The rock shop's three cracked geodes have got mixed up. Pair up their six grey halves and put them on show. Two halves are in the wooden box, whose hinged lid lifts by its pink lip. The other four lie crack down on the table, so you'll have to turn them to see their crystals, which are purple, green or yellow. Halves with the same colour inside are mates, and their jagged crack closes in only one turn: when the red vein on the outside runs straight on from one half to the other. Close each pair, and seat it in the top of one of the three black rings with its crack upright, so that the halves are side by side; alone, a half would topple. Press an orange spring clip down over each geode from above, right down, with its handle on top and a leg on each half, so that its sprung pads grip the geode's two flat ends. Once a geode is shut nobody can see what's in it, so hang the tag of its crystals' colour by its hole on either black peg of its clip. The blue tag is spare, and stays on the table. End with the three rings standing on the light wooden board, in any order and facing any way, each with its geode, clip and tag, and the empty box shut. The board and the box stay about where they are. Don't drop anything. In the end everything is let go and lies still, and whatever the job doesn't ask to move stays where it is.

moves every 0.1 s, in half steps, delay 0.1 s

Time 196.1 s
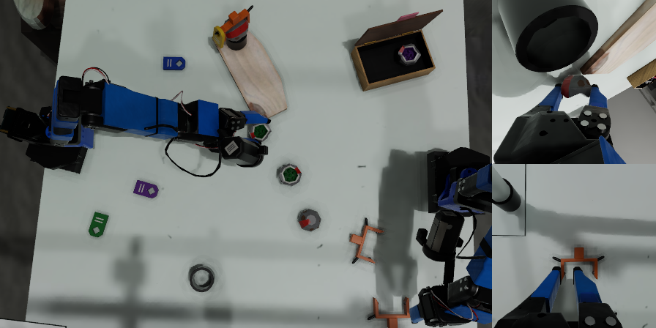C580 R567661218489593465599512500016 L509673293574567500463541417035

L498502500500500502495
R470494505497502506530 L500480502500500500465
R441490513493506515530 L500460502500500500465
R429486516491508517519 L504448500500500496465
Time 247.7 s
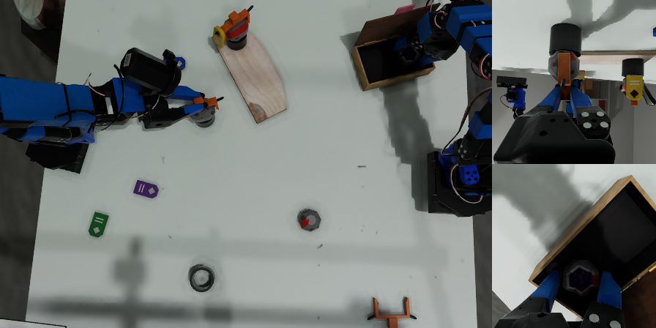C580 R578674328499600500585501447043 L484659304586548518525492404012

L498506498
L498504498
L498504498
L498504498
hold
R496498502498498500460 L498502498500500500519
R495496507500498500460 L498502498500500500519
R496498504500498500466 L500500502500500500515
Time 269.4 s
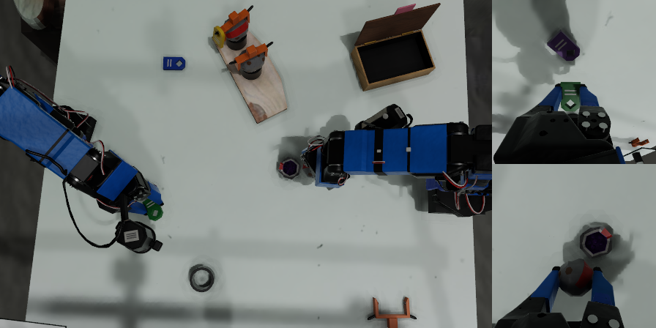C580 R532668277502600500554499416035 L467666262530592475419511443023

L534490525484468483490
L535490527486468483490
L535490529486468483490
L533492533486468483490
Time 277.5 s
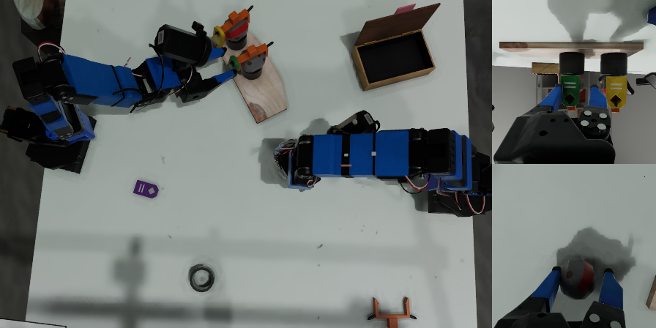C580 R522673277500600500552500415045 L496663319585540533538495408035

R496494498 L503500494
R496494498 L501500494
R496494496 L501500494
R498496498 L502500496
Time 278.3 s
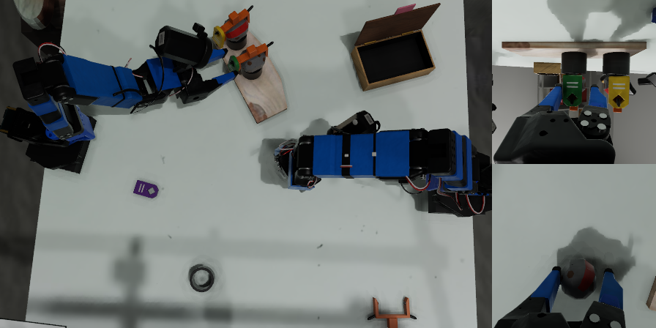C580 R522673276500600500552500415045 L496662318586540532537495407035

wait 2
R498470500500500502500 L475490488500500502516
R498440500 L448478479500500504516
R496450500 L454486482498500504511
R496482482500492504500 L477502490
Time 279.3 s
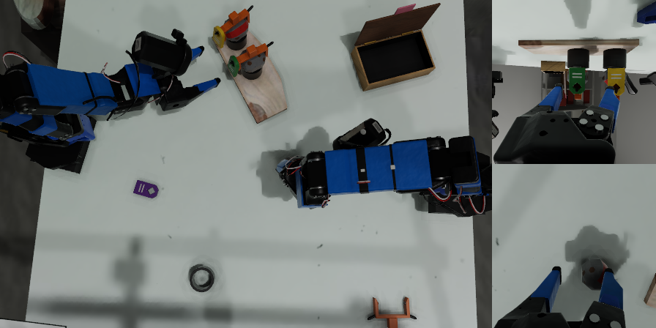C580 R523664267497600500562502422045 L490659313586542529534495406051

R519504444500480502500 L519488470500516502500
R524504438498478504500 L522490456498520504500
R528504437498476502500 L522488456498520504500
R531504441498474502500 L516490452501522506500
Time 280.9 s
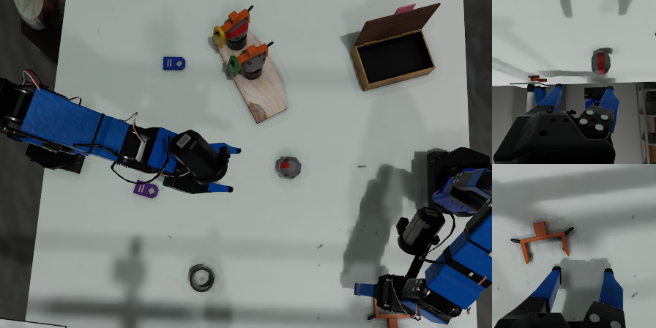C580 R557667226493599489599505484045 L497656269577559474470495405051

R563504484496472500500 L482510439505526510500
R555504489496476500500 L485508449505522506500
R526502494498488500500 L483512449505522506500
R506502499 L477518442505526508500
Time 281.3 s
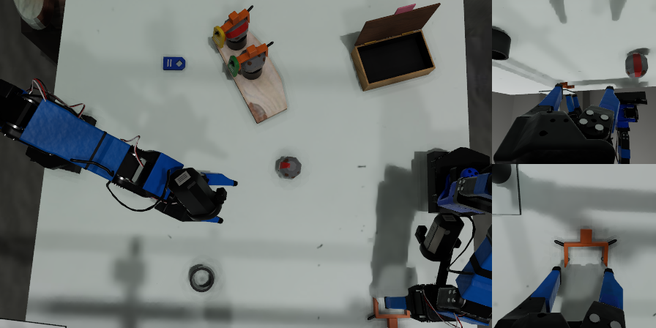C580 R568668222495599485600506501045 L493657257568563462455496411051

L479516450505522508500
L480518452505520506500
L477522448504522504500
L478520452502520502500
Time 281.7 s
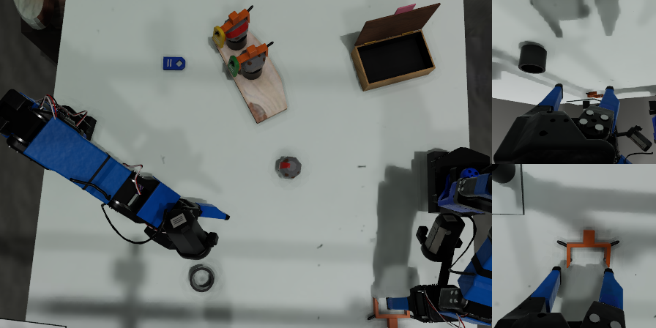C580 R568668222495599485600506502045 L488662246557568454440496420051

L489510471500512500500
L490508477502510500500
L486510477502510500500
L486510477502510500500
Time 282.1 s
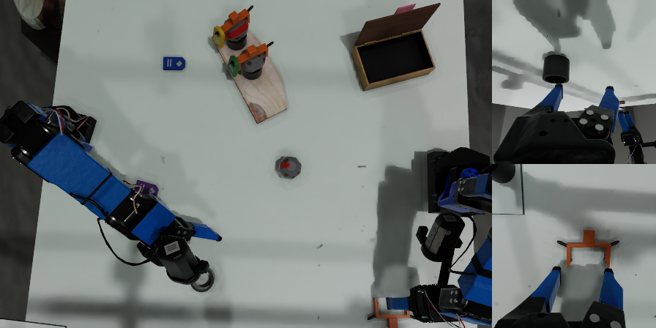C580 R568668222495599485600506502045 L484665239551570450433496426051

L490508483502508500500
L493506485500506500500
L493504487500506498500
L495504488500506498500
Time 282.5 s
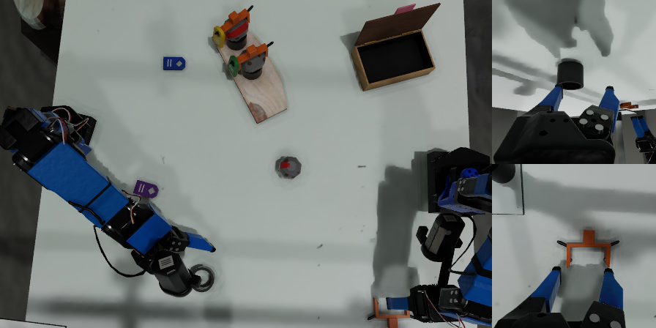C580 R568668222495599485600505502045 L482667236547571448429496430051

L495504488500506500500
L495504488
L497502490500504500500
L498502496
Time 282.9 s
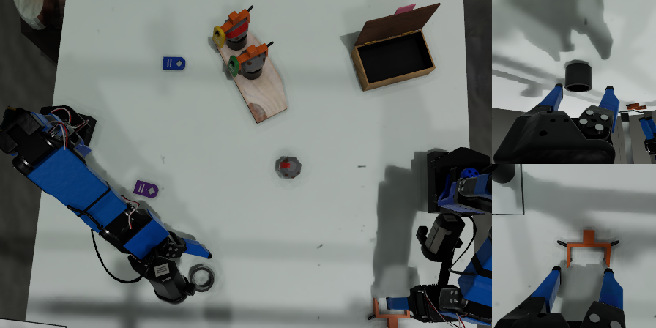C580 R568668222495599485600505502045 L480668234545572446426496432051

hold
hold
hold
R493514493512504497473 L506508501
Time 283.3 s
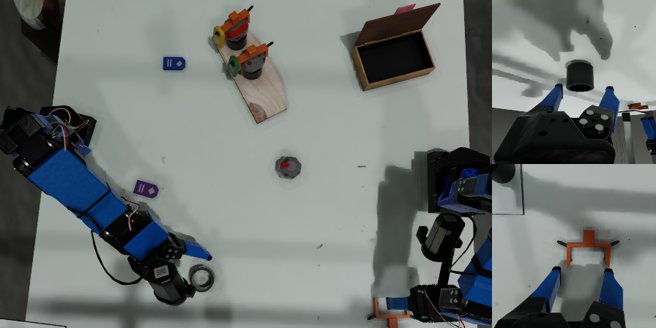C580 R568668222495599485600505502045 L480668233545571446426496433051

R489528485523506492473 L512514503500498500500
R491520489516504495482 L510510501
R493518491508502497495 L510508495
R493522491508500497500 L513512491
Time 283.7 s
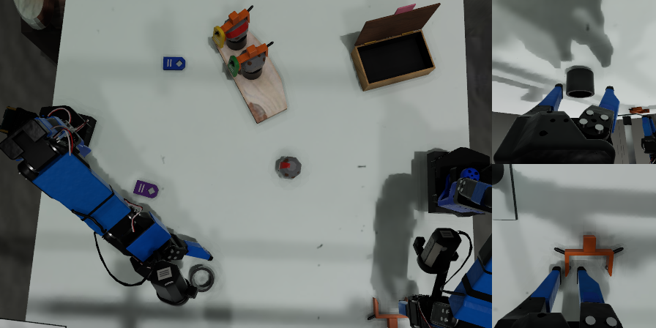C580 R567672220498600495600502501019 L481670233544572447426496433051

R495518494508502497500 L511510493
R496514500 L513506493
R496514500 L511508493
R496516500 L511508493
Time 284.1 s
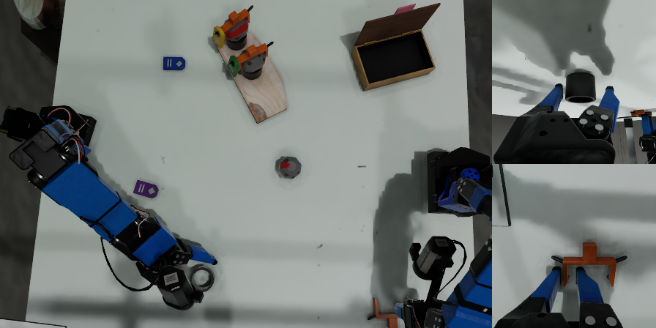C580 R567675219499600500600501501019 L482673231544572447426496433051

R496514498 L511508493
R498508500 L511506493
R496502498 L511506493
L508504497
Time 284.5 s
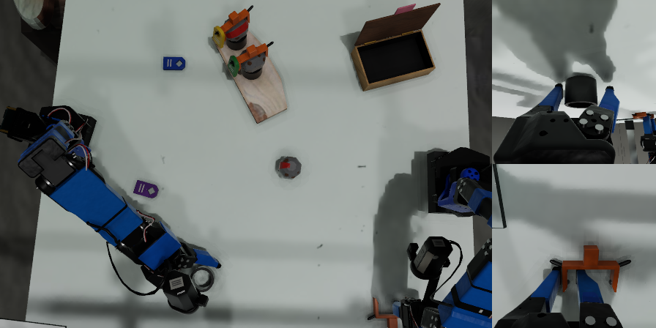C580 R567677219499600500600501501019 L484675230544572447426496433051

L504500500
L506498499
L504500502
L504498502
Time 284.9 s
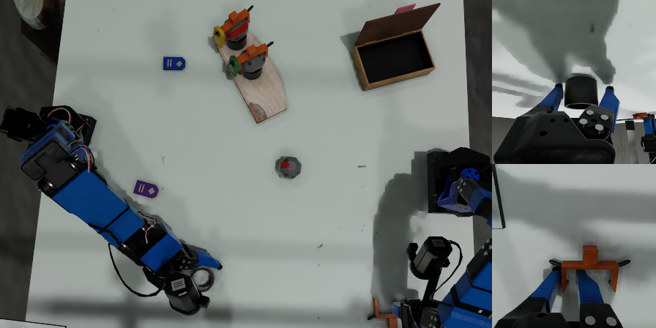C580 R567678219499600500600501501019 L484675229544572447426496433051

L504498500
hold
hold
R498500502500500500482 L505500506500498500460
R496500504502502500482 L505502508502498502460
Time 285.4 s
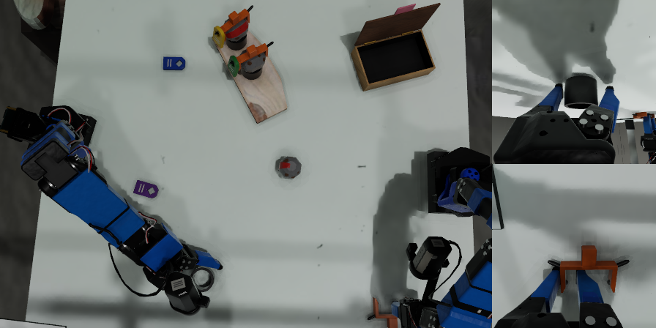C580 R567678219499600500600501500014 L484675229545572447426496433045

R498500502502502500492 L501504506502498502461
R498500502 L500502502502500502463
L500502502502500502463
L500502502502500500463
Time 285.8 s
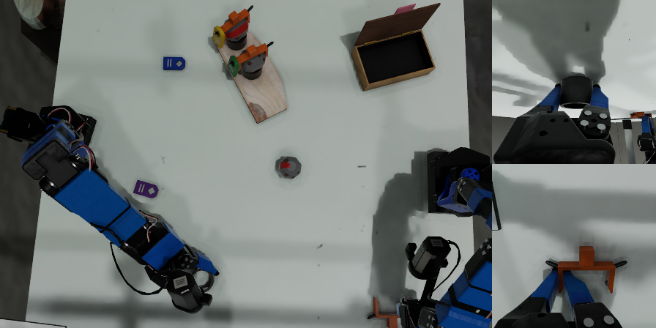C580 R566678219499600500600501499005 L485675230545572447427496432038

hold
hold
R500464498 L500458500500500500490
R500428498498500500496 L502414498498500498490
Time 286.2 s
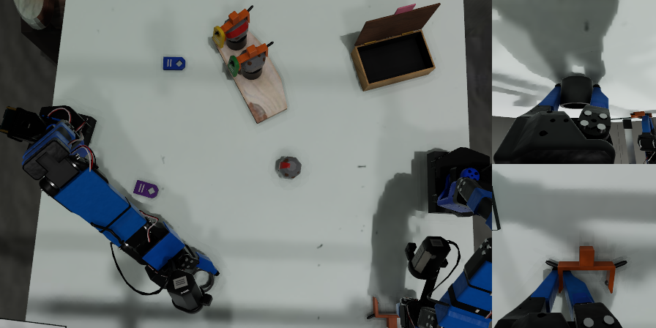C580 R566677220500600502600500499004 L485674230545573448427496432038

R497446490492500503496 L504436496496500496490
R497480492494500503496 L502482498
R488490505490506503496 L498504520500496500490
R475488514482514506496 L499504536498490500490
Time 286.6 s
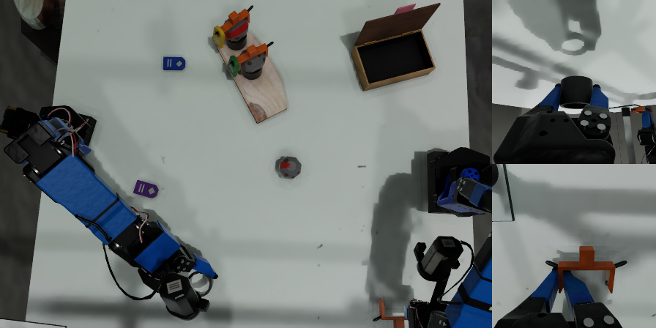C580 R566669220499600499600501498004 L485665230546572447427496432038

R470486521483520508496 L499506554498486500490
R470484519481520508496 L500502564498482498490
R473486514483516508496 L497504558500484500490
R475486514485514507496 L497504558498482500490
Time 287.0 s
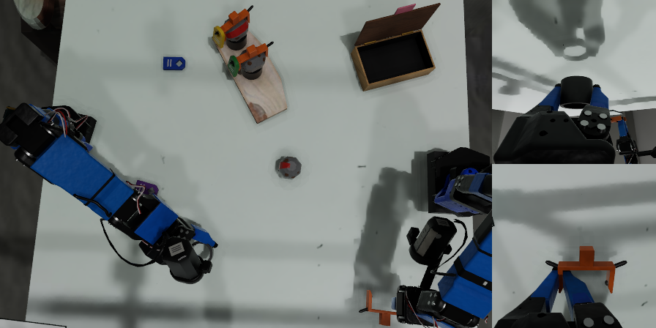C580 R559666223493599486599505485004 L485666242551572453435496424038

R475486516485516509496 L498502564496476498490
R473486516483518510496 L496506571498474502490
R485490509491510507496 L498502540498484500490
R483490510491510507496 L500502540498484498490
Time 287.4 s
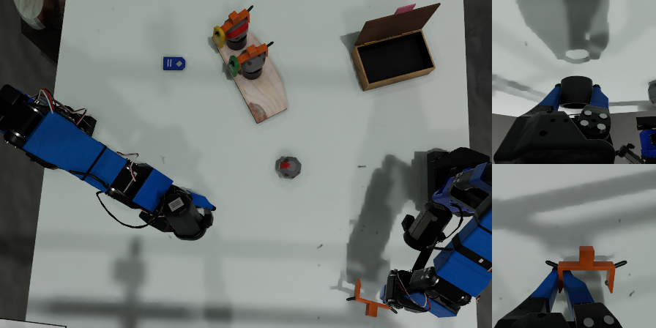C580 R554664226485596478596508473004 L485667255557572461447496415038

R475486514485514509496 L499502558498476498490
R473486514485516511496 L498504562498474500490
R487492507492508505496 L497502560498474498490
R498496502 L498504566498470498490
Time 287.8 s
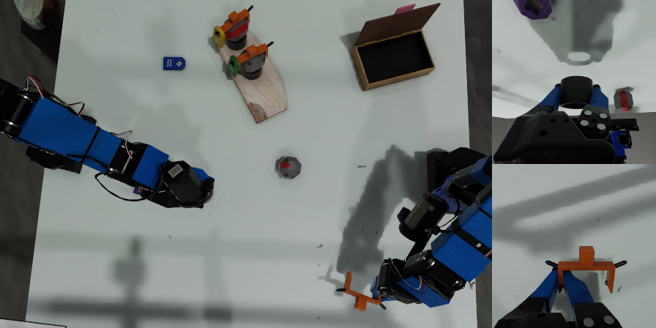C580 R550662228478593472593511464004 L485668267563572471462496407038

L498502546498476498490
L498502546498476500490
L500502564500468498490
L498504546500476498490
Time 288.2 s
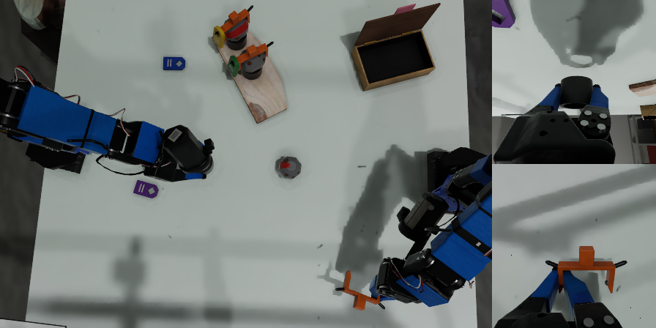C580 R550662228477593471592511464004 L485669279567572484482496402038

L498504544500478500490
L495508559500470502490
L494508543498476502490
L501502534500482498490
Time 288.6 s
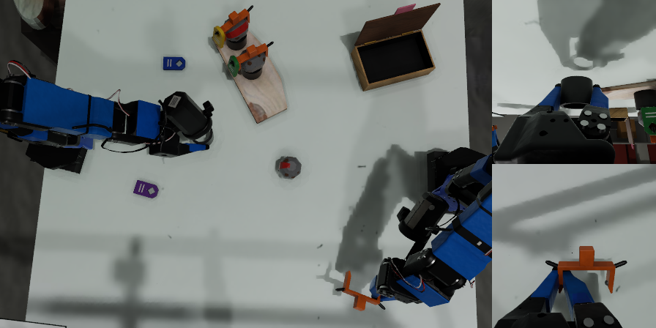C580 R550662228477593471592511464004 L485669290569572497501496400038

L501502538500480498490
L503500534500482496490
L506498522500488496490
L503502514500492496490
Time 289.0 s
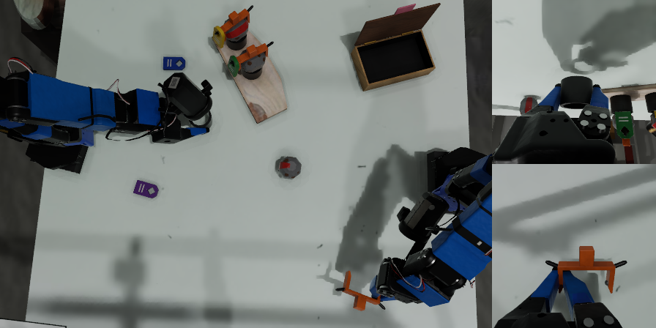C580 R550662228477593471592511464004 L485670297568573506513496401038

L503506512500494496490
L503510508
L502512504
L502510502
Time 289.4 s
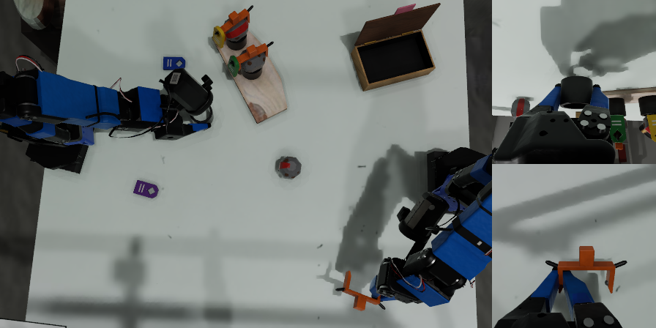C580 R550662228477593471592511464004 L485672299569572508516496401038

L502508502
L502508502
L502508502
L502504500
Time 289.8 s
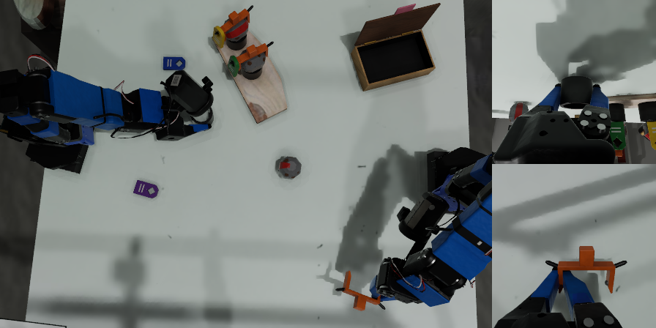C580 R550661228477593471592511464004 L485675299569572509517496402038

hold
hold
hold
L502500500498498500514
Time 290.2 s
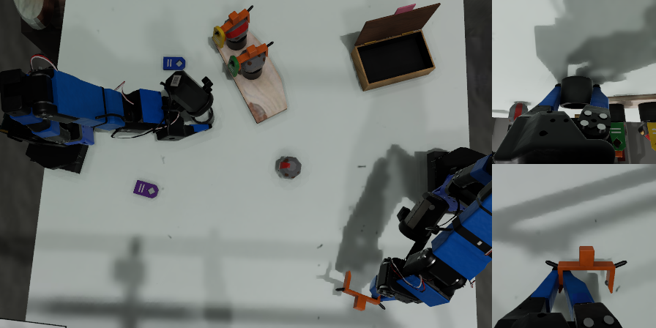C580 R550661228477593471592511464004 L485675299569571509517496402038

L502500500500500500513
L500500500500500500511
hold
hold
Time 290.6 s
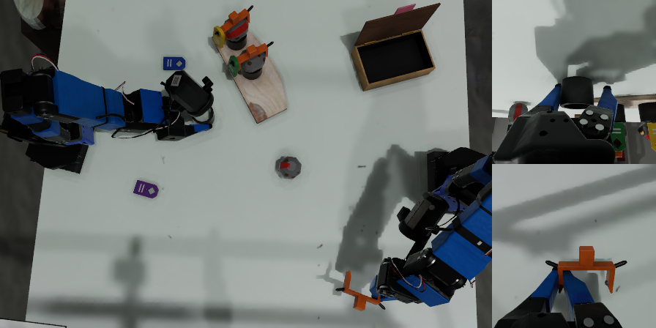C580 R550661228477593471592511464004 L485675299569571509517496402049

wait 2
L501500494500502500500
L503500488500506500500
L503500492
L501500494
hold
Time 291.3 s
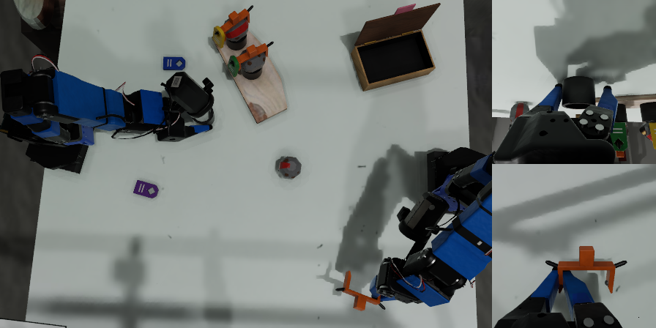C580 R550661228477593471592511464004 L485675299570571508516496401049

hold
hold
L471474493
L443448489500500502500
L455468492499500506500
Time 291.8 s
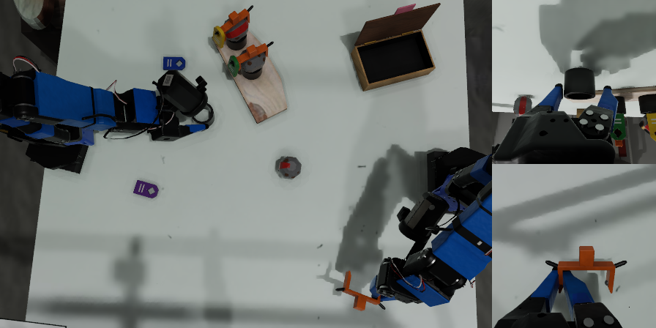C580 R550661228477593471592511464004 L482670298571570508516496401049

L480492496
L507500487499506494500
L530498481503512484500
L546500474504518478500
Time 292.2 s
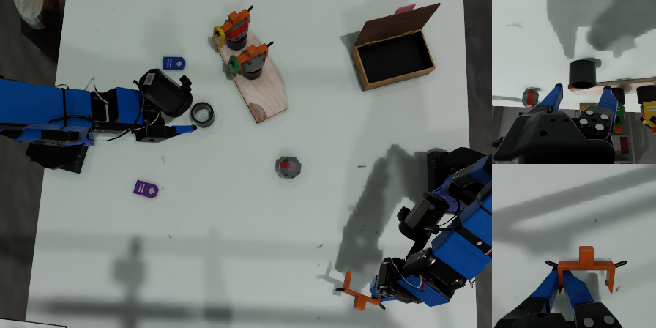C580 R550661228477593471592511464004 L480667296573568506513495401049

L557498467505520469500
L559498465503520468500
L561496464501518468500
L563496462499516466500
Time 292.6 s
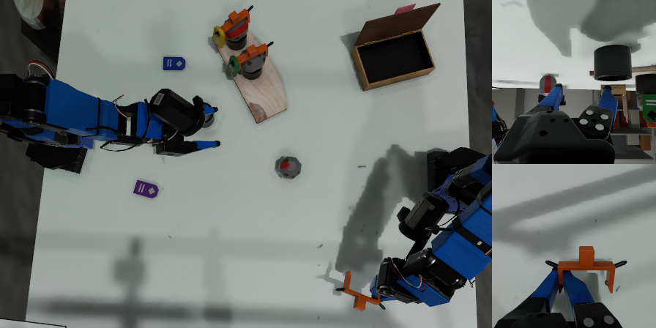C580 R550661228477593471592511464004 L492667289586551496499495400049

L563498462499514466500
L538498476500508478500
L532500481500506482500
L538506478500508480500
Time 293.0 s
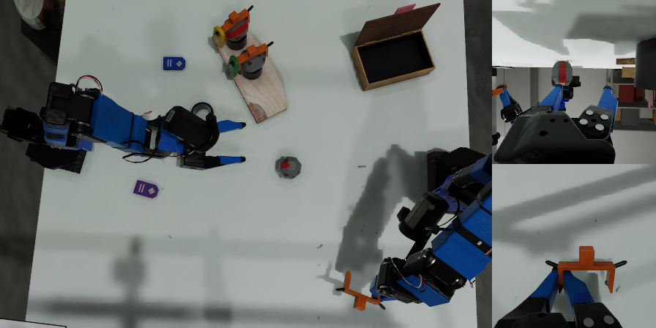C580 R550661228477593471592511464004 L502667283593534489490495401049

L534506479500506480500
L527502484498506482500
L521502486499504486500
L517504486499504490500
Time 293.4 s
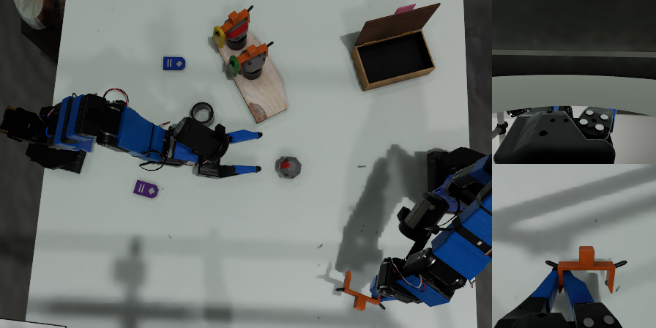C580 R550661228477593471592511464004 L509669280596522485485496401049

L515502489501504492500
L513502491501502492500
L511502493499502492500
L511502491499502492500
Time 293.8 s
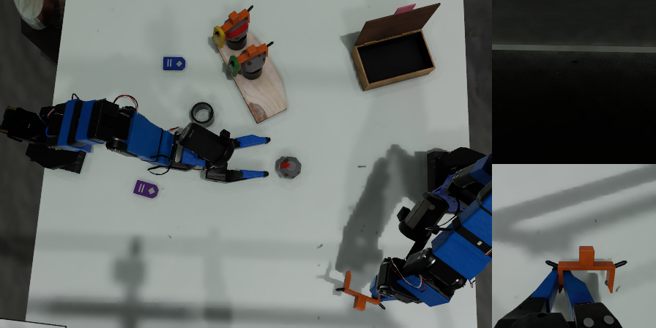C580 R550661228477593471592511464004 L512670278597517483484496401049

L513500491499502490500
L509500493499502494500
L504500496
hold
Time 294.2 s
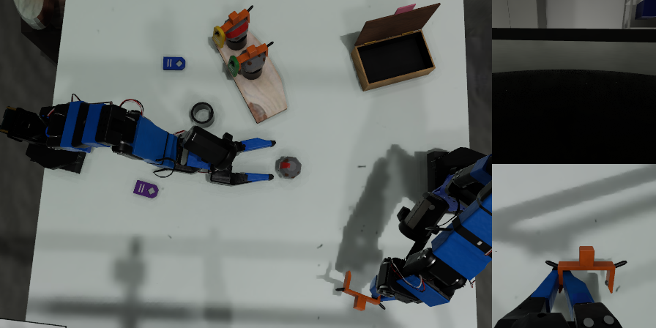C580 R550661228477593471592511464004 L514670277598512482482496402049

hold
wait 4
L512504499
L524508496498500502500
L516508499
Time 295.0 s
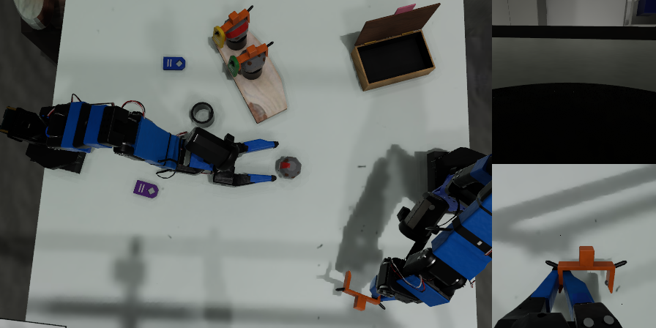C580 R550661228477593471592511464004 L516670276598511482482496402049

L512504503
L516508505500498504500
L517508507
L511504507
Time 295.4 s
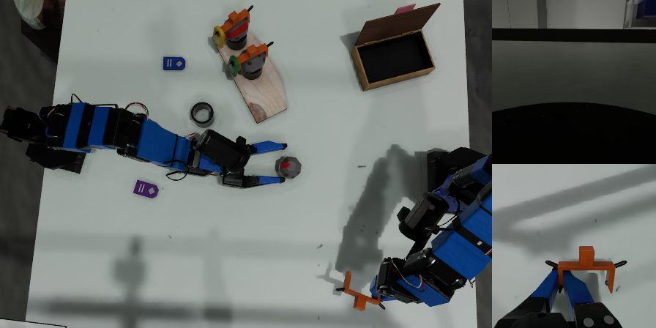C580 R550661228477593471592511464004 L519671275598512482482496402049

L509504505
L512504503
L512506503
L512506503500498502500
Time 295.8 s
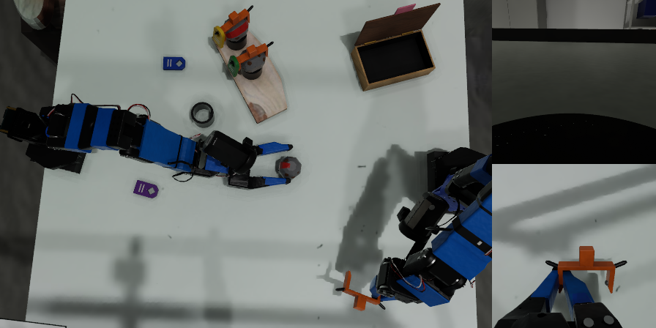C580 R550661228477593471592511464004 L521672275598512482482496402049

L508504503
L502504504
L500504504
L500504504
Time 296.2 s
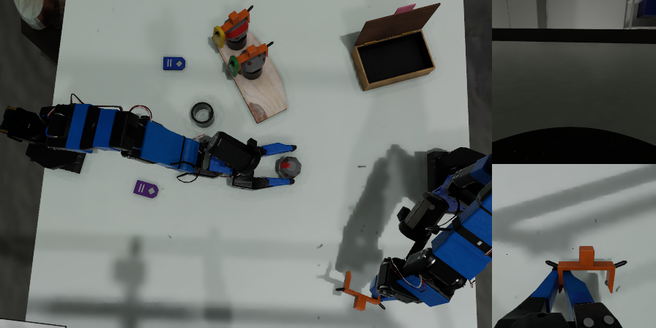C580 R550661228477593471592511464004 L523672275598512482482496402049

L500502504
L498504504
L500502504
hold
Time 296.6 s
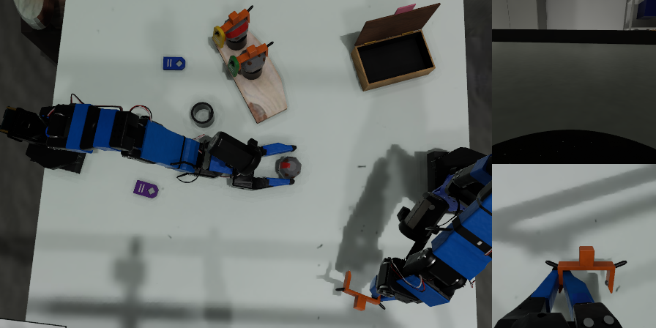C580 R550661228477593471592511464004 L523672275598512482482496402049

hold
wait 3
L500500504500498498495
L501500506500498498495
L500500504500498500495
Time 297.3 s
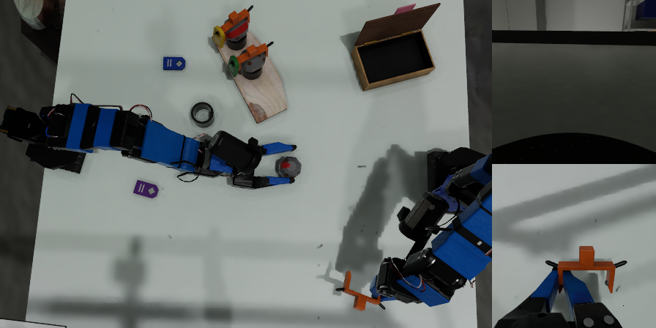C580 R550661228477593471592511464004 L523673276598513483483496402047

L500498502500500498495
L500496500500500498495
L500498500500500500495
L500498502500500498495
